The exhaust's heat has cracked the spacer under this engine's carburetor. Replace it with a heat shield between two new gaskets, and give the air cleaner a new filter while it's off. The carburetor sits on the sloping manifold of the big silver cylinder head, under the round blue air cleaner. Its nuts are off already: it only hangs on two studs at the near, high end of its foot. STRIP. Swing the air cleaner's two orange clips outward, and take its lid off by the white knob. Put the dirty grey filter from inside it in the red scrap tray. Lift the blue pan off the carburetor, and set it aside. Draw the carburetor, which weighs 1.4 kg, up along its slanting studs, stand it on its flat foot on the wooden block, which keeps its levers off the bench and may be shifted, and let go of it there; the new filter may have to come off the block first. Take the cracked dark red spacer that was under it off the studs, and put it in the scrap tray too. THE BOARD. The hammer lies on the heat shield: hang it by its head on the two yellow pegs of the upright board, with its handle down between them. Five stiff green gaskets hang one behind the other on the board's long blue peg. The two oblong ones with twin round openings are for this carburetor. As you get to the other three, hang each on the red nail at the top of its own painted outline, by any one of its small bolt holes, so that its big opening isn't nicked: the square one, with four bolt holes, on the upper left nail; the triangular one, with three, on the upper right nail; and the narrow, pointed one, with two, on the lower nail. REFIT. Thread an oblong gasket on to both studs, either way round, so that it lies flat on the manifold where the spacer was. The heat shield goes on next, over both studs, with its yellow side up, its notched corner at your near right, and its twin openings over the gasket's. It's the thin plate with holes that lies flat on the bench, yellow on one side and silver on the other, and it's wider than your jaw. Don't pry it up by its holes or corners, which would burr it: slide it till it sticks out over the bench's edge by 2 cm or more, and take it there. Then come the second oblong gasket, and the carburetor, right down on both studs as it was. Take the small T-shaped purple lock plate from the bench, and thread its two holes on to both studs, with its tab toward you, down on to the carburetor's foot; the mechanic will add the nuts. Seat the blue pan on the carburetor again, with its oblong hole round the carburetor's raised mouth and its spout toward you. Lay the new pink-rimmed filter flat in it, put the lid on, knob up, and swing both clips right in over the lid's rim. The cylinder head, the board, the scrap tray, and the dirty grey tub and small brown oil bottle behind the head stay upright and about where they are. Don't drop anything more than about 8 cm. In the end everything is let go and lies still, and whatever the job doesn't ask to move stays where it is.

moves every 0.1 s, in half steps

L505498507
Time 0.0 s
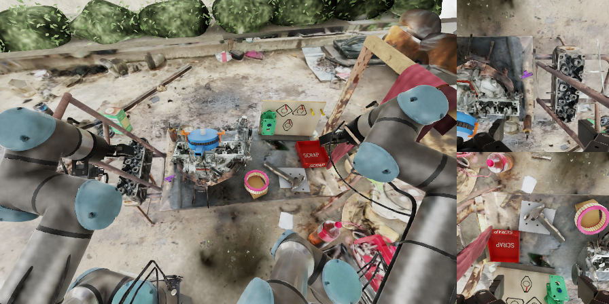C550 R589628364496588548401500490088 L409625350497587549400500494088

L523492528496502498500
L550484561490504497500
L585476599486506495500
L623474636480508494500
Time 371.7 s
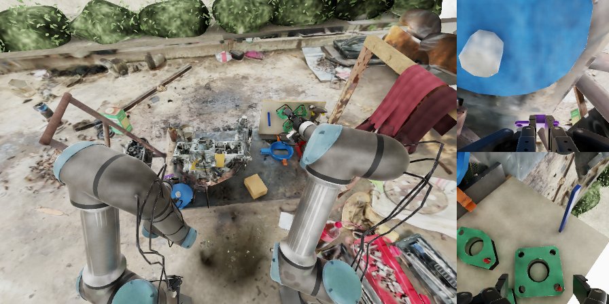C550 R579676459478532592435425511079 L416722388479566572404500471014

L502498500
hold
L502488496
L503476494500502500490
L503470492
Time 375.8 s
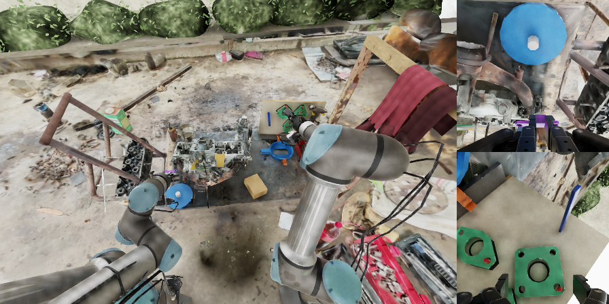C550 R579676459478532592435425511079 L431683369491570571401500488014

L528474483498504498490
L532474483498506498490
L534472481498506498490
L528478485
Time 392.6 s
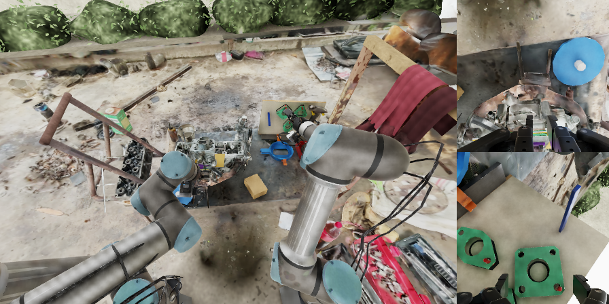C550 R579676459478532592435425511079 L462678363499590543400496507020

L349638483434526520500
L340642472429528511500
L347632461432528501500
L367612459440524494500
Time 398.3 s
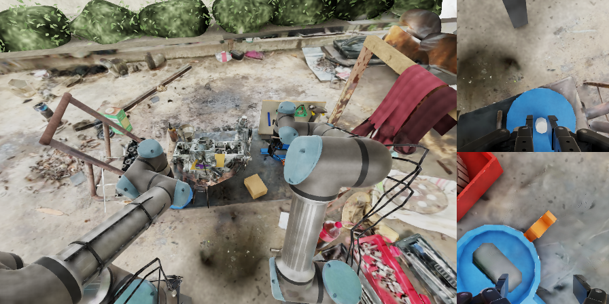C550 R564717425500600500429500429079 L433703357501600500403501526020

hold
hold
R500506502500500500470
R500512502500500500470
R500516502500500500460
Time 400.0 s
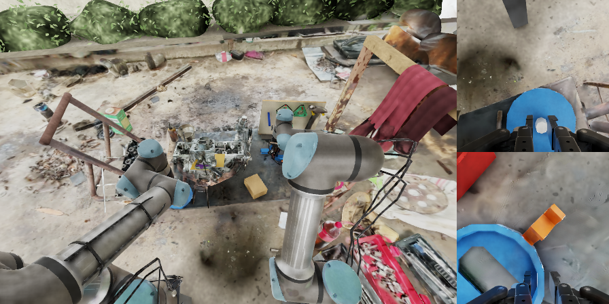C550 R565727425500600500428500430026 L433703357501600500403500526020

R500506500
R500504500500500500475
R500502498500500500475
R500502498500500500475
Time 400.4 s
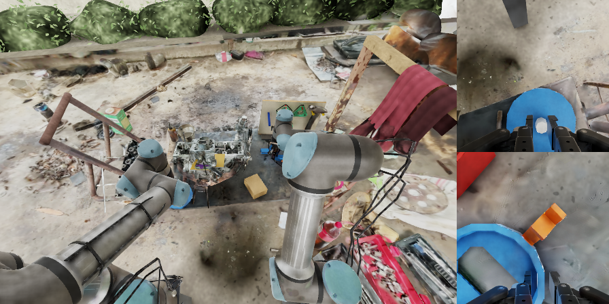C550 R564728425500600500428500430018 L433703357501600500403500526020

R500500498
R500500500500500500491
R500500500500500500492
R500500500500500500492
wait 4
R500492498
R500484496
R501472490
R502462484
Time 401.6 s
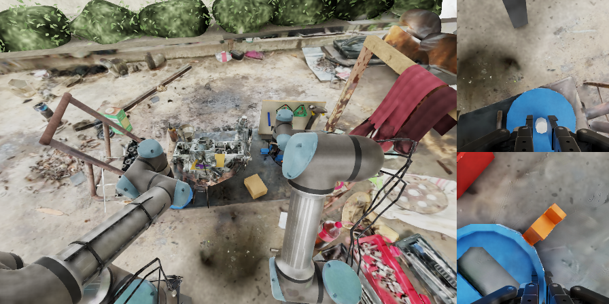C550 R564728425500600500428500430009 L433703357501600500403500526020

R501462486
R502460480
R502462476
R503462472
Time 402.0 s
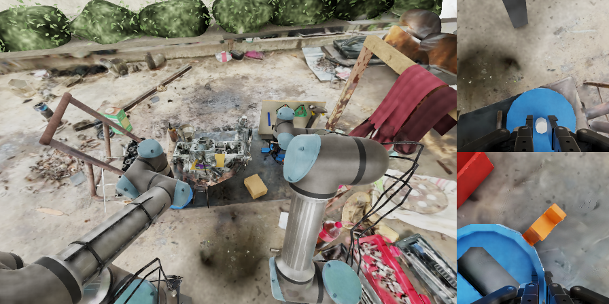C550 R564723422500600500429500430009 L433703357501600500403500526020

R503462468
R505462466
R505464464
R505470472
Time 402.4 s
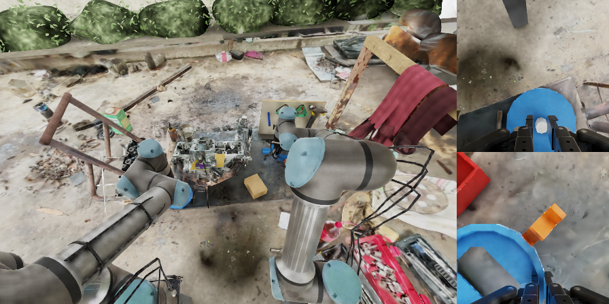C550 R565719418500600500429500430009 L433703357501600500403500526020

R505472470
R507470471
R507468467
R507474473
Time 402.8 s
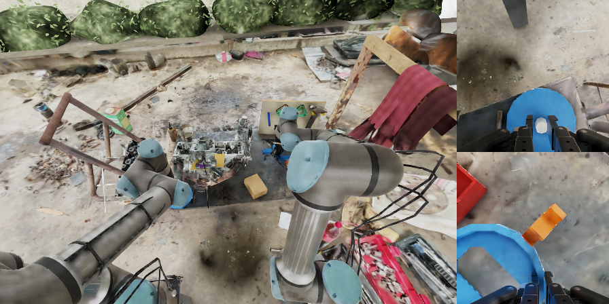C550 R565717415500600500429500430009 L433703357501600500403500526020

R509472473
R509472473
R511470471
R513468469
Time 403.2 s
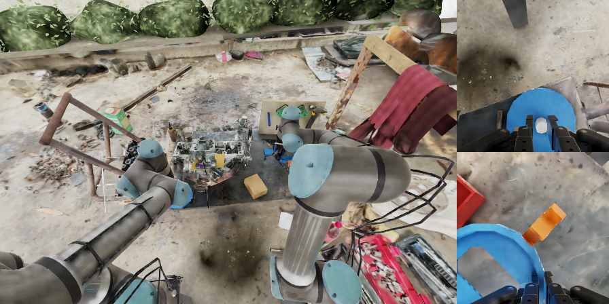C550 R566713411500600500429500430009 L433703357501600500403500526020

R513468469
R510474477
R508480485
R505486492
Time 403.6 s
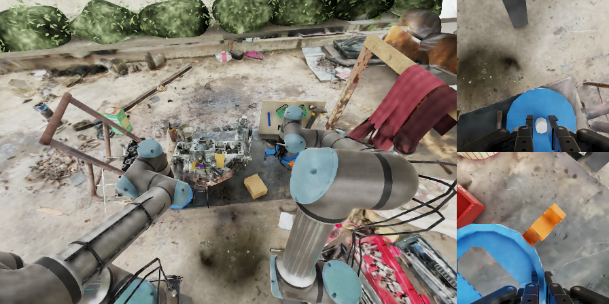C550 R567711408500600500429500430009 L433703357501600500403500526020

R502492496
R502494498
hold
hold
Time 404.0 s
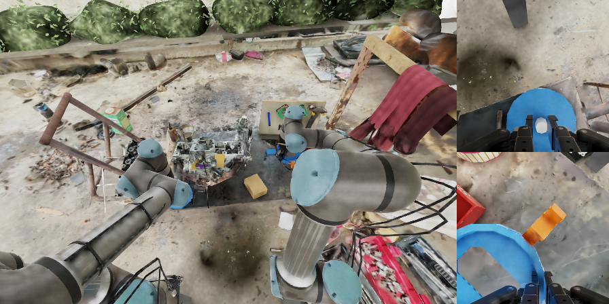C550 R568709408500600500428500430009 L433703357501600500403500526020

hold
R496492504500498500492
R485460509500494500492
R469412511500488500492
R447354513502482498492
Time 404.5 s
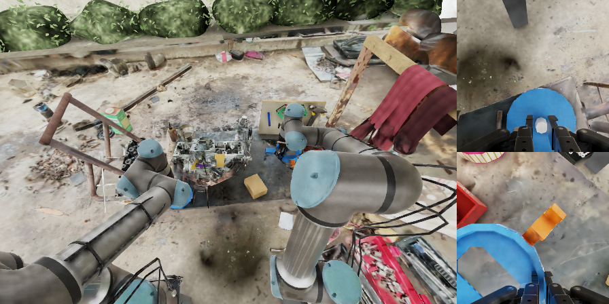C550 R566705408500600500430500429009 L433703357501600500403500526020

R427300505502476498492
R413254488504472496492
R427298485504478498492
R421278464504476496492
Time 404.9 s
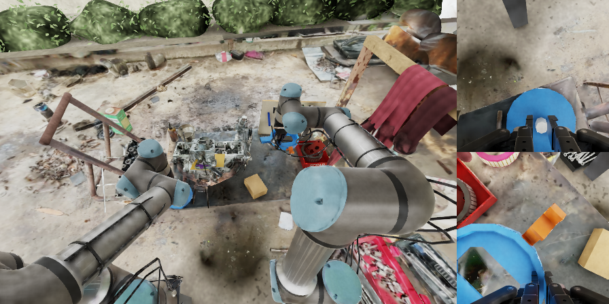C550 R558680408501600501437502422009 L433703357501600500403500526020

R419266444504474496492
R437312450502480498492
R434300433502478498492
R439308422502480498492
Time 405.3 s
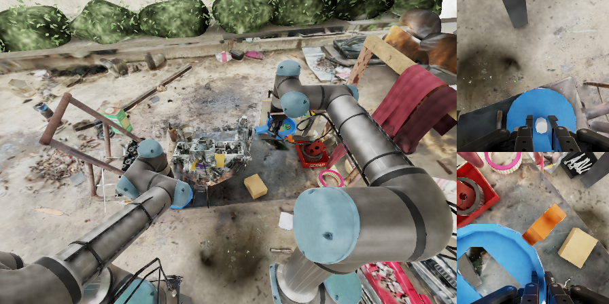C550 R549656402502600502445503417009 L433703357501600500403500526020

R444318416502480498492
R455352427502484498492
R469398447502488498492
R481438468502492498492
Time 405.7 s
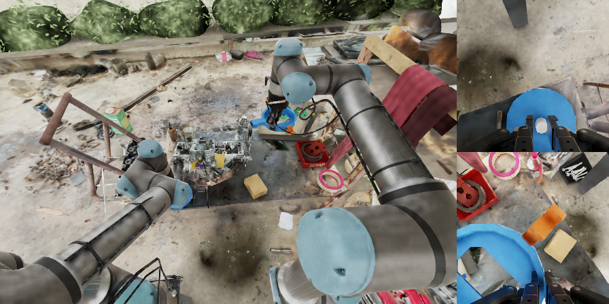C550 R544638393502600503451504413009 L433703357501600500403500526020

R490468483
R495484491
R496492498
R498496500
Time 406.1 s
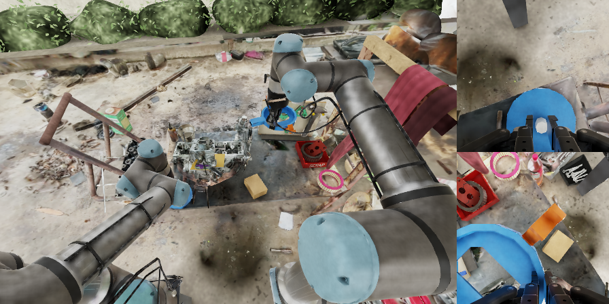C550 R543635392503600504452505412009 L433703357501600500403500526020

hold
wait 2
R494500503498498502492
R477502508494486501492
R452506515490470503492
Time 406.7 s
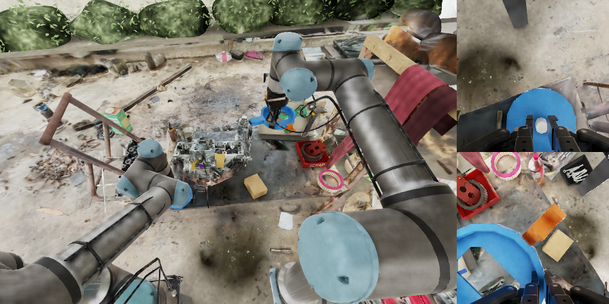C550 R542634392503600504453505412009 L433703357501600500403500526020

R421510523482452504492
R391516530475432508492
R360522531471416511492
R337532528467402513492
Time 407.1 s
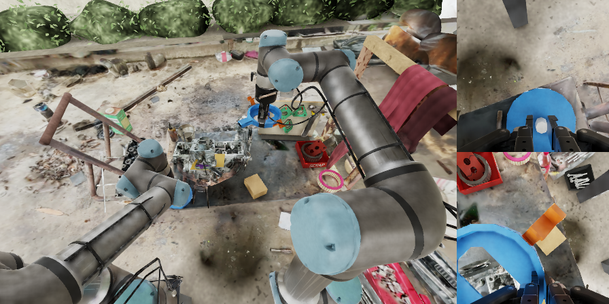C550 R530635395500600495478495403009 L433703357501600500403500526020

R317540521462394516492
R306548511460388518492
R301554499460388522492
R306560487462392522492
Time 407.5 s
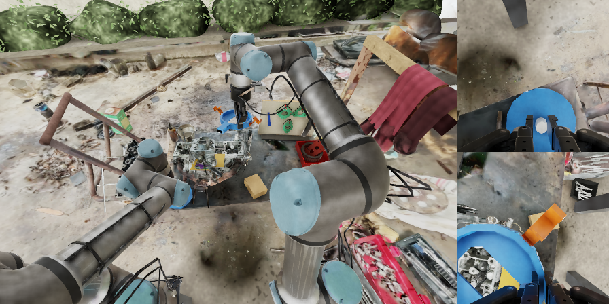C550 R508640397499598479524480405009 L433703357501600500403500526020

R317562476464400523492
R338560470468412523492
R366552469472428519492
R402542474479448514492
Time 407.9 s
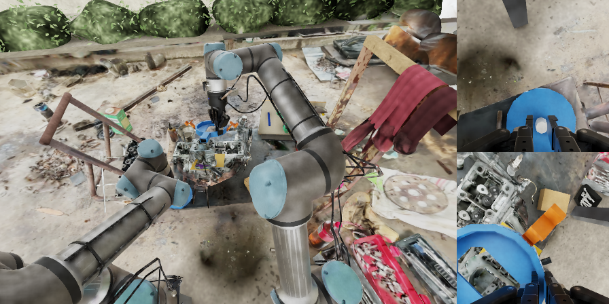C550 R488647395501594466559472424009 L433703357501600500403500526020

R437528482485466509492
R463518488491480505492
R480512494494490503492
R490508497
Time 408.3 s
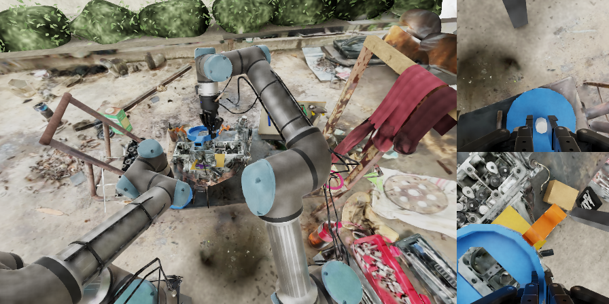C550 R482649393502592462568470433009 L433703357501600500403500526020

R496506500
R498504500
hold
hold
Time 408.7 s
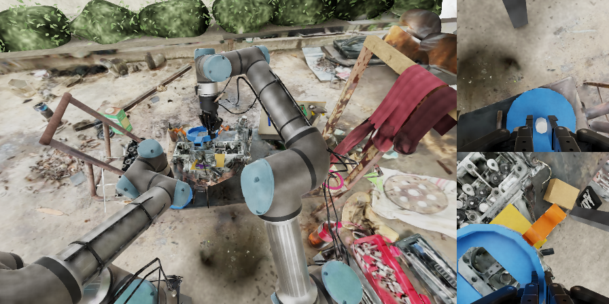C550 R482650393502592461568470433009 L433703357501600500403500526020

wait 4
R500506498
R500512496502504500492
R501518494
R501520492
R501516492
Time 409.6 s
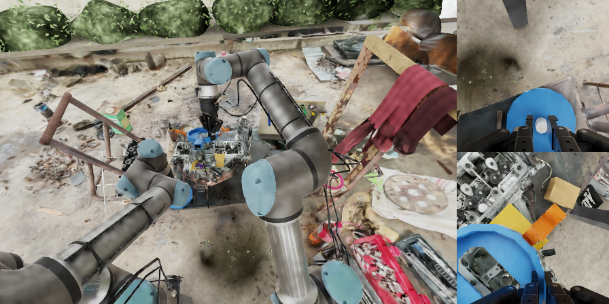C550 R482652392502592461567470432009 L433703357501600500403500526020

R501516492502502500492
R499516492
R499512494
R499512494
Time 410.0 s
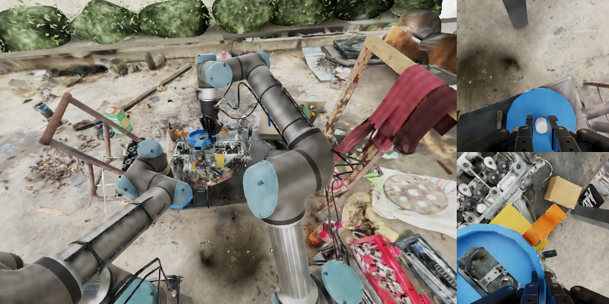C550 R482654392501592461567470432009 L433703357501600500403500526020

R499510492
R499508494
R499508494
R499508494
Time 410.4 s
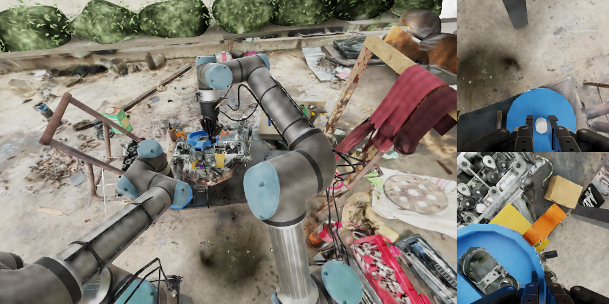C550 R482656391501592461567470432009 L433703357501600500403500526020

R499508494
R499508494
R499506494
R499506494
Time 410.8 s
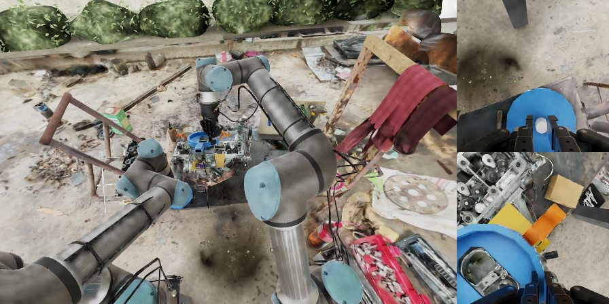C550 R482657391501592461567470432009 L433703357501600500403500526020

R499504494
R499504494
R499504494
R500506496
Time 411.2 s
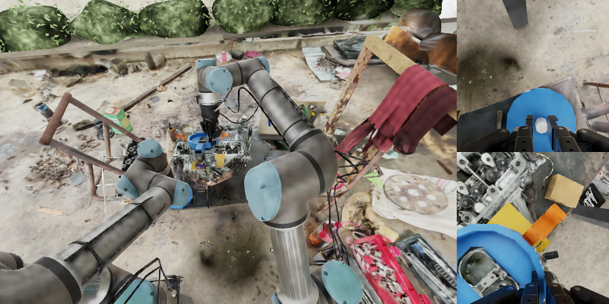C550 R482658390501592461567470432009 L433703357501600500403500526020

R500506496
R500504496
R498504496
R498504496
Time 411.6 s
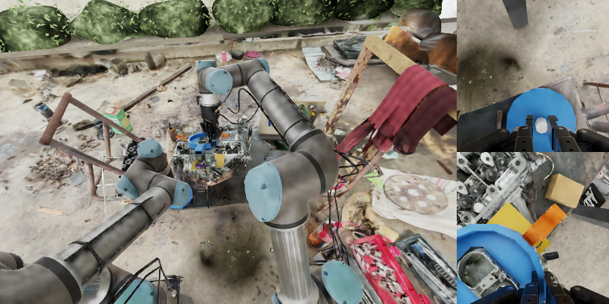C550 R482658390501592461567470432009 L433703357501600500403500526020

R498504496
R498504496
R498502496
R498502496
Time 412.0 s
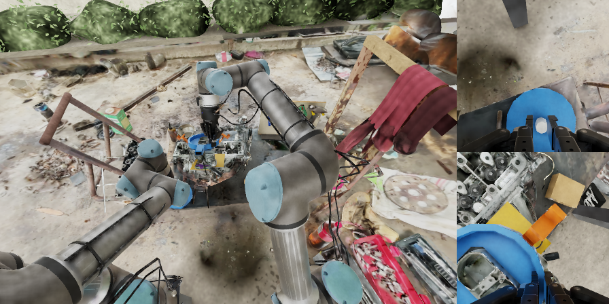C550 R482659390501592461567470432009 L433703357501600500403500526020

R498502496
hold
hold
hold
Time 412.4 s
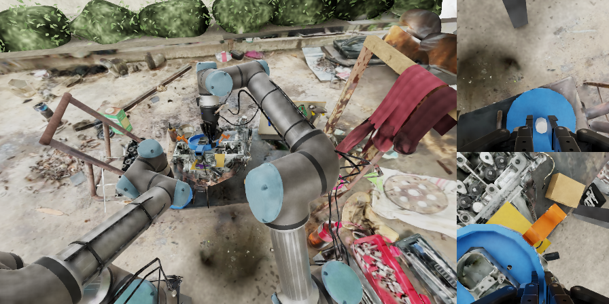C550 R482660389501592461567471432009 L433703357501600500403500526020

hold
hold
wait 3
R500498500500502500514
R502500500500502500513
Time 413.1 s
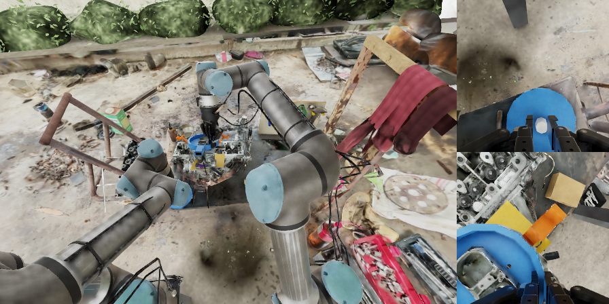C550 R482659389501592462567471432009 L433703357501600500403500526020

R502500500500502500513
R502500500500500500513
hold
hold
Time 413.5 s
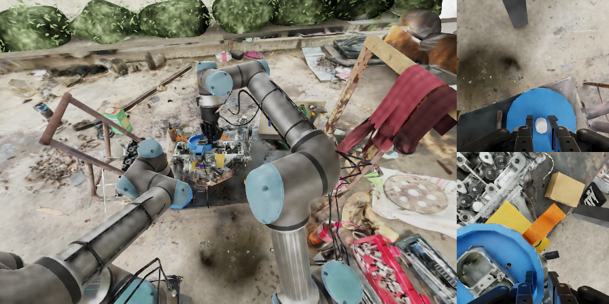C550 R482659389501592462567471431022 L433703357501600500403500526020

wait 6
R500490504
R499480510
R499468514
R500460516
